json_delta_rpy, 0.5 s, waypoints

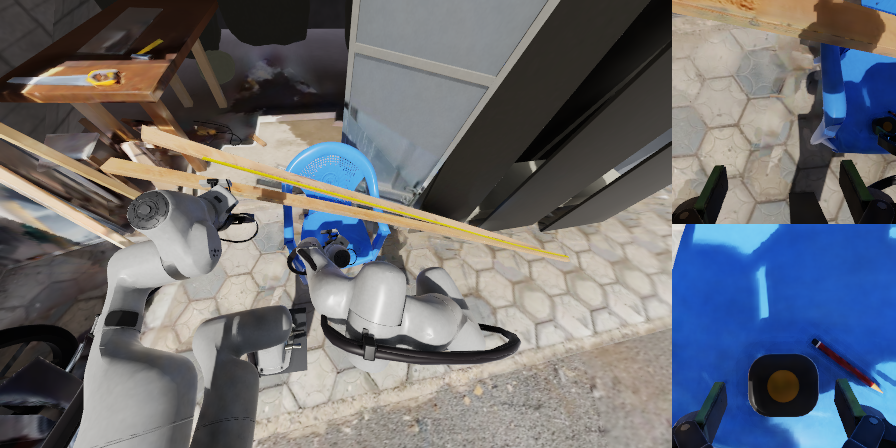R 368 42 20, 47 13 -87, 14 -99 -8, 90. L 344 363 420, 45 0 -89, 0 -100 0, 91. Camera -14 77 1009, 47 -9 -88, -10 -99 5

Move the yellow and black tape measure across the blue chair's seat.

{"right": {"position": {"x": 3.8, "y": 4.0, "z": -32.5}, "rotation": {"roll": 0.4, "pitch": -0.2, "yaw": -1.1}, "grip": 1.00}}
